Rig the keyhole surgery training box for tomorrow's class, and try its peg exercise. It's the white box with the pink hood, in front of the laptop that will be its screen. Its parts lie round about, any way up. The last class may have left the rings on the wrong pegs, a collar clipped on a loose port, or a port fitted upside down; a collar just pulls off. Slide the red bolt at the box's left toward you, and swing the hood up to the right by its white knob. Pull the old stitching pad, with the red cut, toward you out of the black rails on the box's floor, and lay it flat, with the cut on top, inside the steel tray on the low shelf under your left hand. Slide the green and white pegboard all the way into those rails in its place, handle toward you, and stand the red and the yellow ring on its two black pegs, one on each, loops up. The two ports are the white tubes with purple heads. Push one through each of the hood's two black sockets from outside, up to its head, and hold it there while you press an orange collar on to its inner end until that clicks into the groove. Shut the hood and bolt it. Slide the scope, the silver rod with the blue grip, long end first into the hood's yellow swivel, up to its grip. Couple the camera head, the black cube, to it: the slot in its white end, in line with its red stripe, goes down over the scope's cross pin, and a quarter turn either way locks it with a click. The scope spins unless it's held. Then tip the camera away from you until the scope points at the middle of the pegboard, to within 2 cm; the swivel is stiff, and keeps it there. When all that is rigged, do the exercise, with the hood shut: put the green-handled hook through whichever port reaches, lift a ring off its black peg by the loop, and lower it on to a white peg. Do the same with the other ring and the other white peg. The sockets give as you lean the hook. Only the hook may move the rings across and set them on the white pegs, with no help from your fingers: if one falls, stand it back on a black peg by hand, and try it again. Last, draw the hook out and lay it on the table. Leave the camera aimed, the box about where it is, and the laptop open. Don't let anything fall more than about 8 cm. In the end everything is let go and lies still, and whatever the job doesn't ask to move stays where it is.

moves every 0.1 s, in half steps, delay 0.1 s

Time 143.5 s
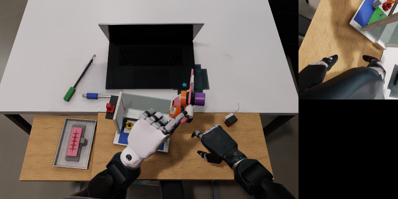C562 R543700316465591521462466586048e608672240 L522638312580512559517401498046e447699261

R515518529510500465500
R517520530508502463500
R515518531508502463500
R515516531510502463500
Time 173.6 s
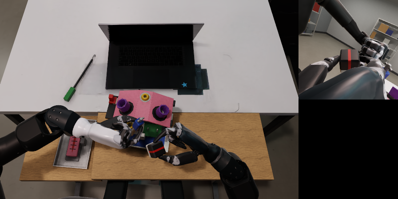C562 R509657299408494462468458585035e581692243 L495662317578512562559518422019e397655284

L503512490505506506490
L503512488505508506490
L503512488505508508490e499482508
Re478510498 L501508492505506506490e499480508
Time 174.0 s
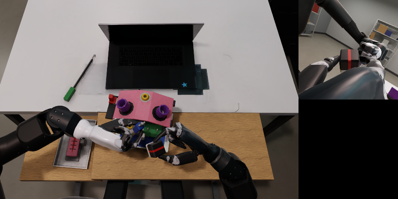C562 R509657299408493462468457585035e579693243 L496664315580514559555523420020e397654285

Re478510498 L500502496
hold
hold
hold
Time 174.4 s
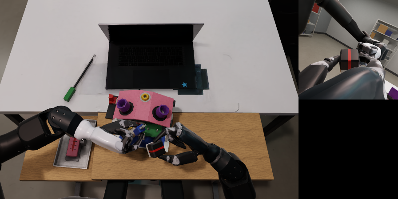C562 R509657299408493462468457585035e577694243 L496665314581514557553525419020e397652286

L506516483507508507490
L511532473512514515490
L511530471512516515490
L513520471509516509490
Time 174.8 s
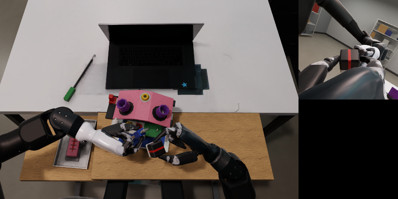C562 R509657299408493462468458585035e576694243 L497669312583516554546535418020e398651287

Re482506500 L513514473507514507490
Re480508498 L512514477505512506490e509484511
L510510479502510504490e507482511
L506508483502508504490
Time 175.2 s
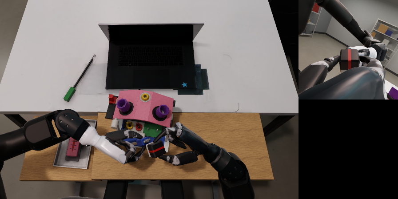C562 R509657299408493462468457585035e574695242 L498673307586519547537540416020e400650289

L507506487504506504490
L507506487504506504490
Re480508500 L509506485502506502490
Re478508500 L507504489502506502490
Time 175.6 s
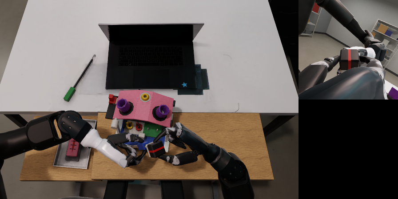C562 R509657299408494462468458585035e574695242 L499674305587519545534542416020e400648290

L503504494e505486508
L502502498e503484506
L502500498
hold
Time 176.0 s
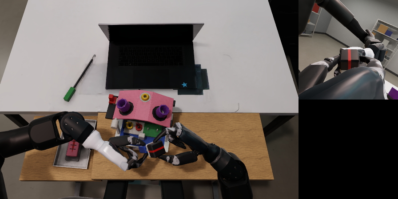C562 R509657299408493462468457585035e572696242 L500675304588519543531544416020e401647291

hold
hold
hold
hold
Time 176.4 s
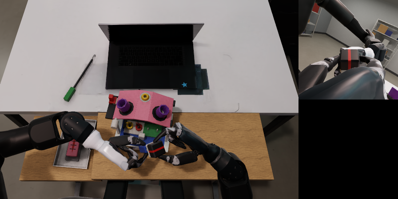C562 R509657299408493462468457585035e571696242 L500674304588519543532543416020e401647291

R498510504498500502490
R497518506497500506490
R496518504497500506490
R494516503
R494514503e474508497
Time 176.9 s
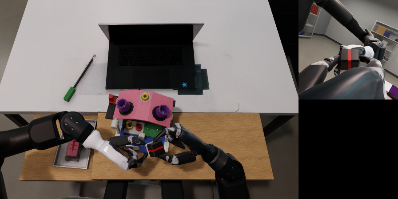C562 R509659300408490462470458585035e569697241 L500674304588519543532543416020e401647291

R494514505e470508497
R495508507
R492510505
R492514505
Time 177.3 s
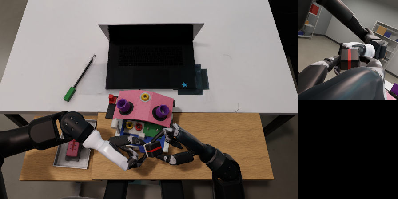C562 R508662301408490462469458585035e565698241 L500674304588519543532543416020e401647291

R494510503
R498504502e484504498
Re486504499
hold
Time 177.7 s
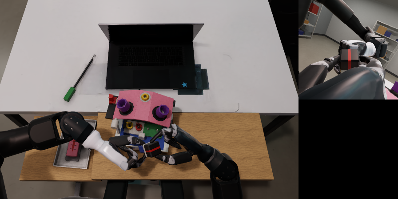C562 R507663301408490462469457585035e563698241 L500674304588519543532543416020e401647291

hold
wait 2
R498506500
R494510503
R494510503
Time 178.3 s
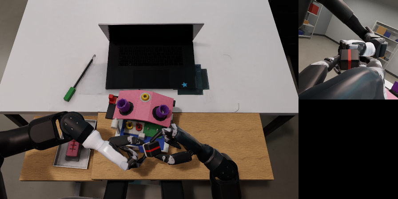C562 R507664301408490462470458585035e562699240 L500674304588519543532543416020e401647290

R496506500496508502490 L500500500506488497490
R500502500492518505490e464516463 L500500500511476493490
R499502494489520507490e457520452 L497502492515472490490
R497500492489520509490 L497502490515472490490
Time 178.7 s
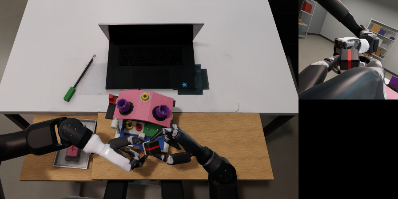C562 R507665302406488470477460589035e559700237 L501674305583514554542547422020e399648289

R497502494489522507490 L497502490515474490490
R499502494489522507490 L497502492515474490490
R499500492487522509490 L499502492513472491490e490518485
R499500492487520509490 L499502490513472491490e497516490
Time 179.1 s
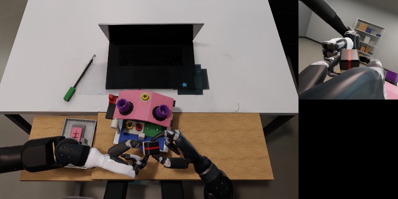C562 R507665302403481487494467594035e551703228 L501674305569500573562551441020e396654284

R499502492489520509490 L499502490515474492490
R499502494489522507490 L501502492515474492490
R500502496487522507490 L501502492513472491490
R499500494489522509490e477500456 L503502492513472489490e522528504
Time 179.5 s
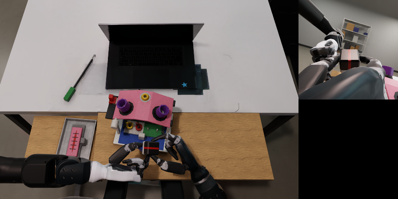C562 R506665302403477501507474596035e545704221 L500674304555490583573554458020e396658282

R499500494489522509490e483500455 L503502494515472488490e529524509
R499504492486520505490 L505504491515474492490
R501502494489520507490 L505504491515474492490
R501500494489522509490 L503502494515472490490
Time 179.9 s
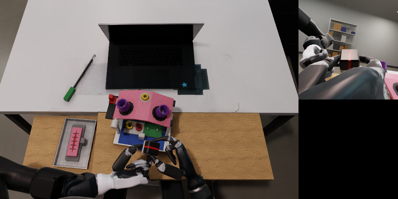C562 R506665301406473519524482595035e540704213 L500675304532476591585551483020e402664283

R500502496493514507490e491498475 L505502493510486495490e544486536
R502500496496506502490e513502487 L509498493
R502504498 L504498498
R500502498
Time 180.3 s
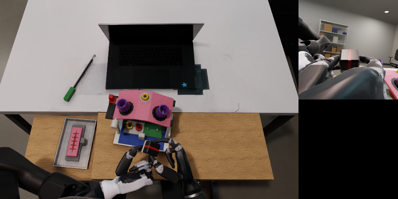C562 R506665301408471526531486594035e537703209 L500675304525471592586550492020e408664287

hold
hold
L502498500500500498517
L502498500500500500517
L500500500500500500513
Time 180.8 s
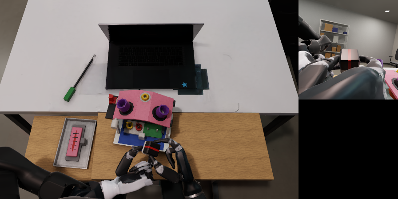C562 R506665301408471526531486594035e537703209 L500675304526471592586550492022e408664287

hold
hold
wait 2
L497504490
L496504484
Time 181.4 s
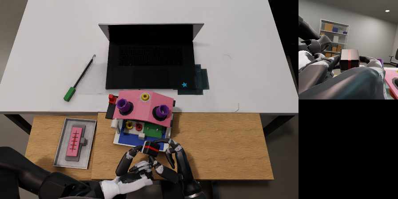C562 R506665301408471526531486594035e537703209 L500674304526471592587549492025e408664287

L496506480e509490511
L496506482e514484517
L498504482
L498504482
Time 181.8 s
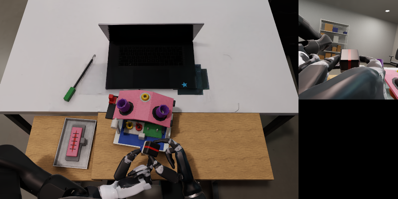C562 R506665301408471526531486594035e537703209 L499675301525470592587549492025e409663288

L498506484e516490515
L499504488e520480520
L503502494
hold
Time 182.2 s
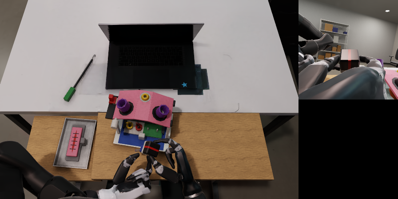C562 R506665301408471526531486594035e537703209 L499676299525470592587549492025e411661290

hold
hold
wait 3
R491480511506486497490 L491508495484498498500
R482462522512470495490 L485516491467494493500
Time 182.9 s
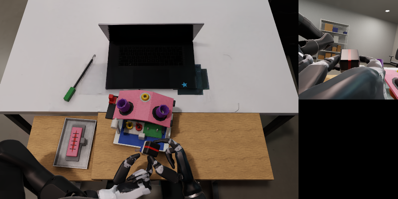C562 R506665301407471525529486595035e539703211 L499677298526472593587549491025e411661291

R479448530517464488490 L481516492463494492505
R479442532519464486490e577492621 L478516496463492490505e490482503
R479438534518464484490e573480627 L476518500463492490505e488478505
R479440534516464480490 L478516500465494491500
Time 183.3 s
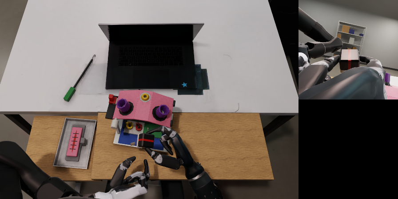C562 R502657305403475501506479598035e549703228 L496680297520497598590540483028e409660290

R482438540510464481490 L476514502465492491500
R484436544508464481490 L476514504465492490500
R489432551504468478490 L477510506467492487505
R492430555500470476490 L475510509466490485500
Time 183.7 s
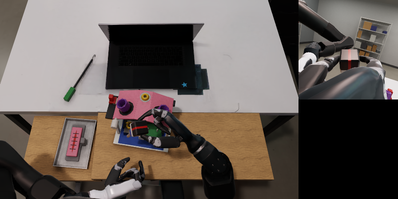C562 R498647313405488472475478594035e560692254 L491685297515524596594527478030e404656288

R494430559497476474490 L475506511468490485500
R497432565495480470490 L475504513470490485500
R499446546498488478490 L481500510483492490500
R503452550500498478490 L481500512483492488500
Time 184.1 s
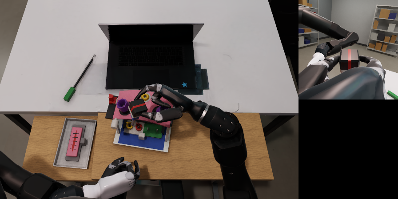C562 R497638323408500461461488591035e566678272 L487686298513541590597515479031e398654286

R506464560497502472490e535404565 L481502510476492484500
R505470554500502476490e534412553 L479500514483492488500
R512468559504508476490 L481496514485492487505e465506467
R517474567504512476490 L481496512482492484505e462512460
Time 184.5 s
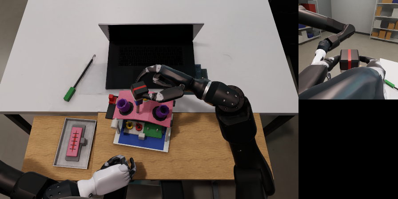C562 R498634332409514460460497591035e570664282 L484686300514552584598503483031e394652283

R517478565504514478490 L479496512482492484500
R510482537505508487490 L476496517480490482500
R501486512504502496490 L474488521477488476500e464506457
R498496502 L472484525479486472505e463512450
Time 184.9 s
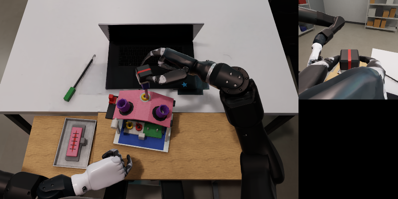C562 R500631342409524467466499594035e572654287 L481685302517563576599488488033e388652278

L470484525479484472505
Re510490501 L468486525479484472505
Re512488501 L471480527481484470500e473512456
L469480527483484470500e475522450
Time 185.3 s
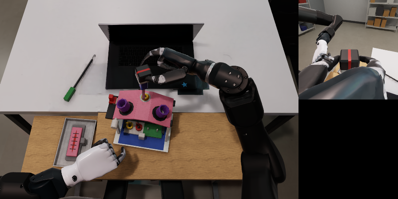C562 R500632342409525467465500594035e572653287 L477682306524570567594467501035e382653270

R502496502 L468482525483484468500
L466484526483484470505
L465482530483484470505
L463482530485484469505e485528453
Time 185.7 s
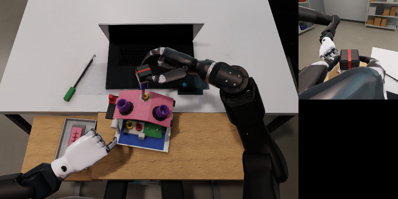C562 R500631342409525467466499594035e573652287 L471677312535573559582446518037e378656262

L461484530485482469500e489538447
Re514488501 L457490529485482467500
Re516486500 L458492526485484467500
R504502502 L457492529485482467500
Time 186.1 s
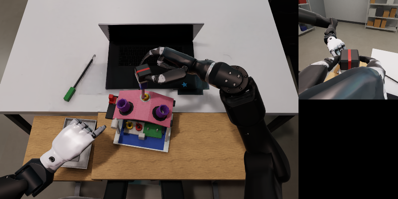C562 R500631342409525467465500594035e574651287 L463674318544571555565432534038e377661255

L457490529487482467500e500536458
L454490527487482469500e504540455
L452494525486482465500
L450496525488482465500
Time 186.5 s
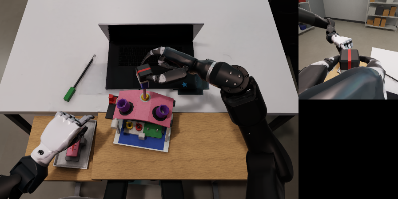C562 R500631342409525467466499594035e575650287 L456672323552566554547425547038e376665249

L450496527489482467500
Re514486501 L450496525489484467500
Re516484500 L448494523490484465500e509530469
L446494522490482465500e513534469
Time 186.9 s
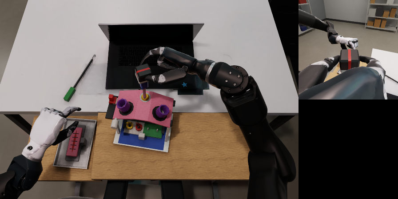C562 R500631342409525467465499594035e576650287 L447671328561558554523422558038e377669245

L446496522490482465500
L450496519493484469500
L455498517495486472500
L463498512498490478500
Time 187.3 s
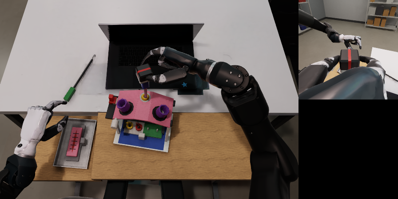C562 R500631342409525467466499594035e578648287 L437671333568546558496424565039e379673240

Re514484501 L479498506499494488500
Re516482500 L480496504501494490500
L480496504501494488500
L481498506499494488500
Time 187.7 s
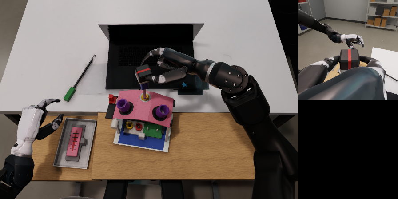C562 R500631342409526467466500594035e579647287 L434671334569541560488426566039e380675239

L481498506499494488500
L480496504501494490500
L480496504501494490500
Re514482501 L484496504501496490500
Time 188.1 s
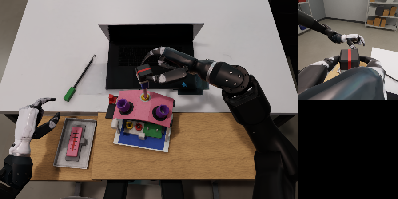C562 R500631342409525467466499594035e580646287 L430671335570537561479428566039e381676238

Re512484499 L490496503501498494500
L494496501
L496496500
L496496500
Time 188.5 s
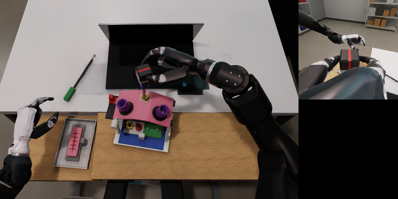C562 R500631342409525467466499594035e581645287 L429671335570535562477429566039e381677238

L496496500
L496498500
hold
hold
